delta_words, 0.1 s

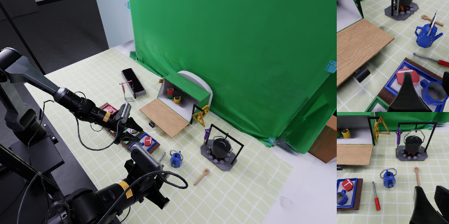R -13 481 200, 59 56 58, 70 -1 -71, 20. L -119 600 406, 82 56 -11, -11 -3 -99, 44. Camera 698, 0 75 66, 100 0 0

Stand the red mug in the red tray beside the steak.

R right 1 down 3 tipnear 1 open 1 L right 15 up 8 away 36 tipnear 2 ccw 6 tipleft 3 open 1
